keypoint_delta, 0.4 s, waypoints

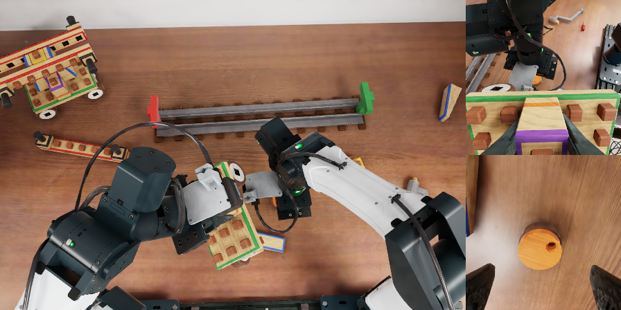R 110 829 220, -2 100 1, -13 -2 99, 87. L -22 609 138, 68 68 26, 37 -1 -93, 31. Camera 898, -1 94 35, 100 1 0

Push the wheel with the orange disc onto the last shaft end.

R497506500509499494504502502 L500500500488500529511500471
